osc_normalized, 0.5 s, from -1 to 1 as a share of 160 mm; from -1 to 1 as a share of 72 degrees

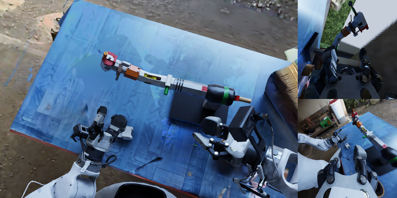R 357 -119 290, 35 87 -33, 83 -46 -32, 35. L 390 124 156, 96 -24 14, 2 55 83, 69. Camera 232 -15 857, 30 5 -95, 17 -98 0

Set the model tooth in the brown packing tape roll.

[0.116, -0.485, -0.069, -0.266, -0.409, 0.048, 0.43, -0.169, -0.052, -0.103, 0.456, -0.048, -0.247, -0.17]
